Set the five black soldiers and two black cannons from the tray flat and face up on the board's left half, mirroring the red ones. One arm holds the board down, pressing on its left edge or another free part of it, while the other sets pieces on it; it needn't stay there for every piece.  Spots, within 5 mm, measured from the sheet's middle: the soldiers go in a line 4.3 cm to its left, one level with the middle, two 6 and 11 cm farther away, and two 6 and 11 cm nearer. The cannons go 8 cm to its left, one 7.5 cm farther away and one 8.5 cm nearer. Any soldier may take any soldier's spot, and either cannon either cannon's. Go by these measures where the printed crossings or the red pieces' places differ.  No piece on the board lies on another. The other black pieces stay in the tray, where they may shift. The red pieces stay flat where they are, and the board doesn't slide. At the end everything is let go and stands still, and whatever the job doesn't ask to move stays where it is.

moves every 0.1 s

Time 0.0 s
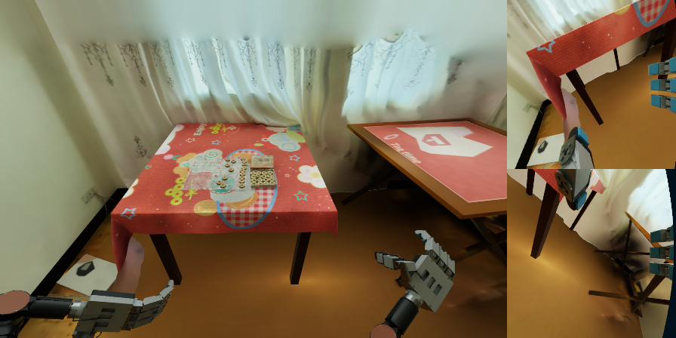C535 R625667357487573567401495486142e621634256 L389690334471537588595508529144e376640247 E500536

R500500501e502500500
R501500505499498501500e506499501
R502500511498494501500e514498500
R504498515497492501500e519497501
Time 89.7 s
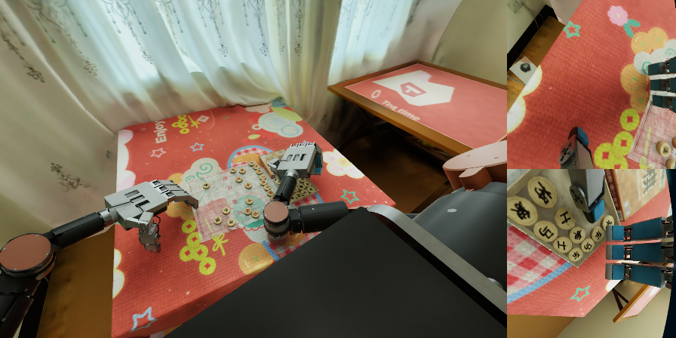C546 R541650384537593498423530444015e576630326 L429648325481597484509518598145e382615228 E468546

R496501490
R497500490
R497500491
R498500495
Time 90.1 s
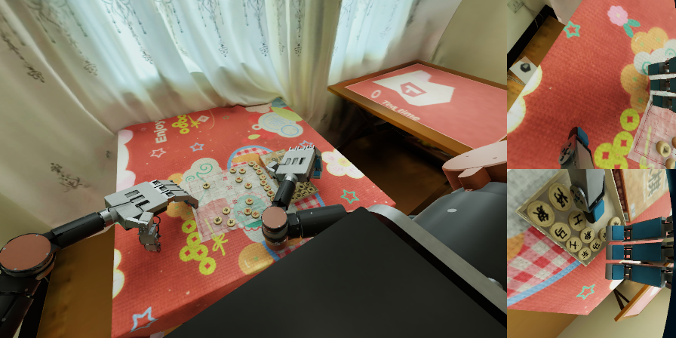C546 R540650381538593498423530444015e574630324 L429648325481597484509518598145e382615228 E468546

hold
R500499500
R500496500e498502496
R500494500e498501496
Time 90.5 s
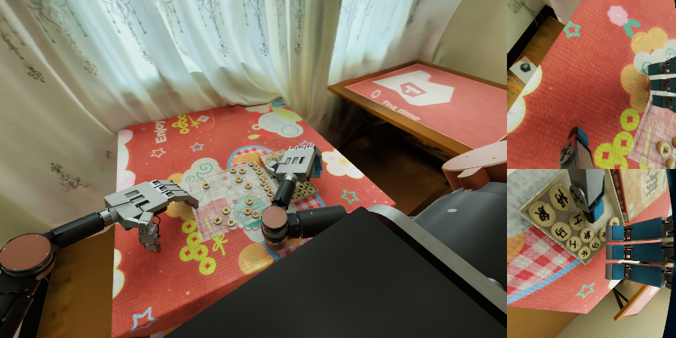C546 R540649380538593498423530444015e574631323 L429648325481597484509518598145e382615228 E468546

R497498499501501503510
R494500499501501506510
R494500498501501505500
R497500499501500503500
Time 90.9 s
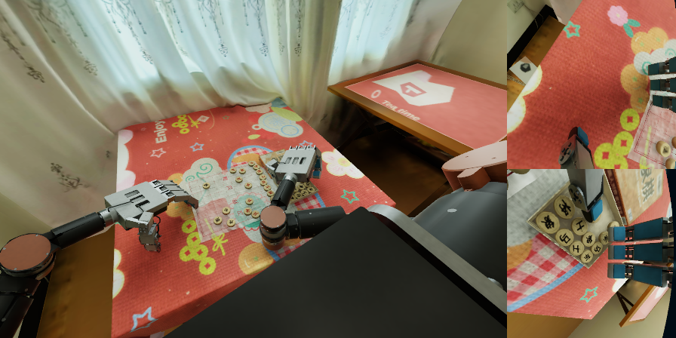C546 R538649380531595499420526445023e573631322 L429648325481597484509518598145e382615228 E468546

R497500499500500503500
R496501499501501504500
R496501499501500504500
R497500499500500504500
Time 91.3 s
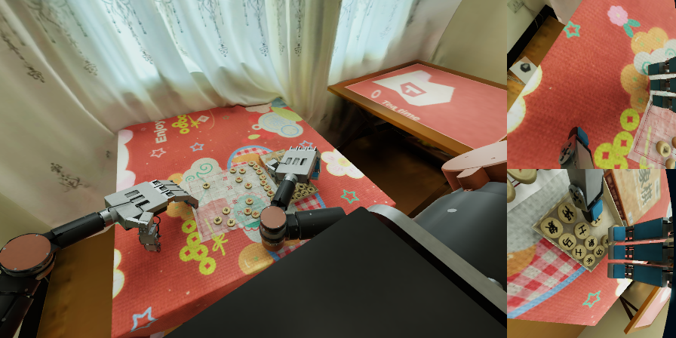C546 R536649379526597500419521446023e573631321 L429648325481597484509518598145e382615228 E468546

R497500499500501503500
R498500499
R498500500501500502500
R498500500
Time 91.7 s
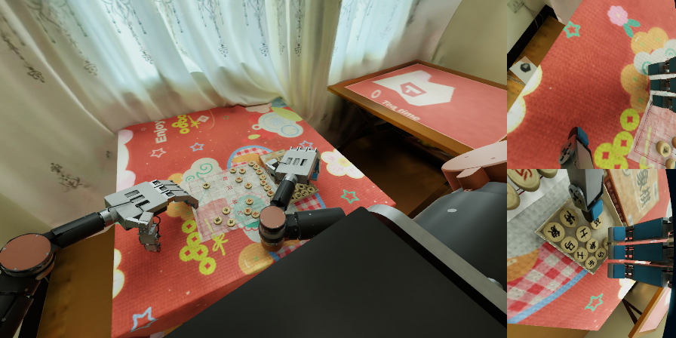C546 R535649379522597501418519447023e572631321 L429648325481597484509518598145e382615228 E468546

R498501499500500502500
R498501499
R498500500500500502500
R497500500501500503500
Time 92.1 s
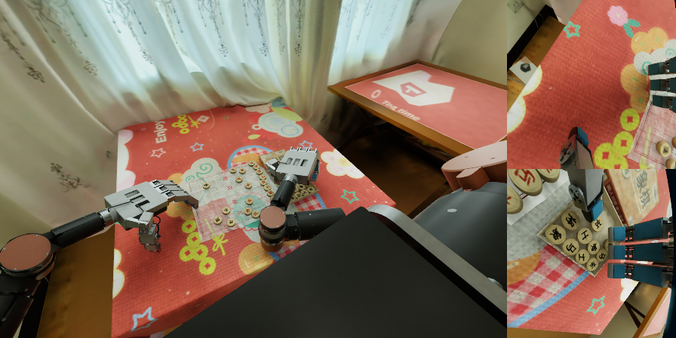C546 R534649379519598501417517447023e572631320 L429648325481597484509518598145e382615228 E468546

R498500499501501502500
R498500499500501502500
hold
R500498500
